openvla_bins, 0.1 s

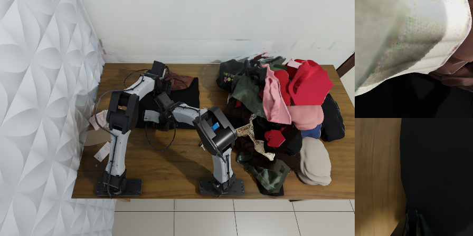R -114 37 995, -54 32 78, 1 -92 39, 9. L -104 -174 1102, 4 -3 100, 99 16 -3, 98. Camera 935, 1 -47 -88

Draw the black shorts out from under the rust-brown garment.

128 128 128 128 128 128 0 128 128 128 128 128 128 255
